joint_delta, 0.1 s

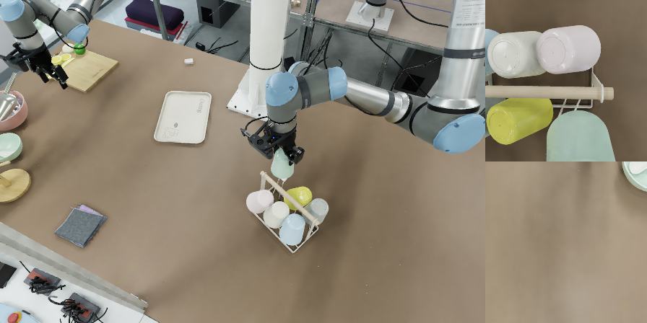R joints 78 -96 108 -85 132 18, 471 -685 226, 6 -1 -100, 3 -100 1, 88. L joints -45 -126 -114 -58 -120 -28, 438 241 248, -9 12 -99, -40 -91 -7, 62. Camera 977 342 1028, -50 -23 -83, -41 91 0

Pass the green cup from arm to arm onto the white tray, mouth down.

R478480526548493532500 L494475488540496503460
